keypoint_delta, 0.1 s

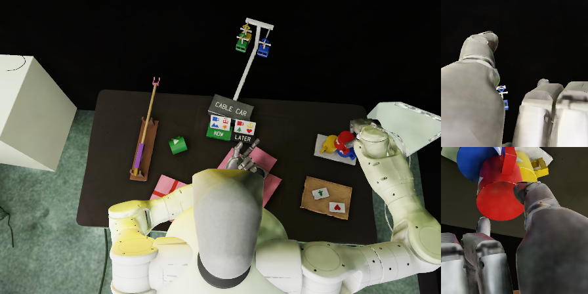R 475 1153 455, -1 100 0, -45 0 -90, 44, tips -35 -69 202, -32 -121 202, -16 -76 100, 4 -80 92, 22 -87 79. L 92 1101 410, 34 -80 50, 77 54 34, 70, tips -44 66 199, -43 149 198, -12 79 98, 5 80 91, 25 86 80. Camera 1310, -1 94 34, 100 1 0

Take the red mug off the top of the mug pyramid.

R499500502504500504500501496t500500500i500500500m500500500 L500500500503503501497498499t500500500i500500500
